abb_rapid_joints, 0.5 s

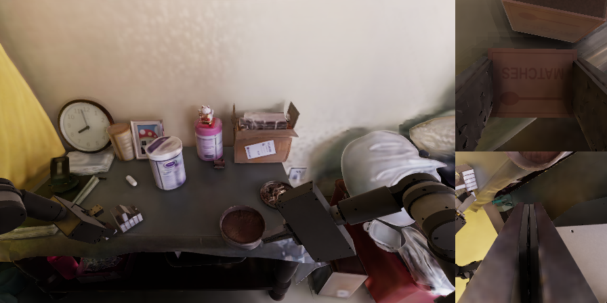R joints 143 -80 52 111 66 -90 -79, 421 -99 149, 14 73 -67, -40 -58 -71, 0. L joints 42 57 -53 -101 -52 94 -9, 520 382 31, 35 -22 -91, -53 -85 0, 41. Torso joints 171. Base. Camera 145 0 583, 83 0 -56, 0 -100 0
T_ROB_R: MoveAbsJ [143.5,-80.3,51.8,111.4,65.8,-90.5,-79.3], vmax, fine, tool0;
T_ROB_R: g_MoveTo 0.0;
T_ROB_L: MoveAbsJ [42.2,57.2,-53.3,-101.0,-52.2,94.2,-9.2], vmax, fine, tool0;
T_ROB_L: g_MoveTo 40.5;
Set_torso [171.0];
Set_base [0.0,0.0,0.0];

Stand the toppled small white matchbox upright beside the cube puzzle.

T_ROB_L: MoveAbsJ [40.2,56.7,-54.2,-102.3,-54.0,96.9,-10.1], vmax, fine, tool0;
T_ROB_L: g_MoveTo 37.8;
Set_base [0.1,-0.1,0.0];
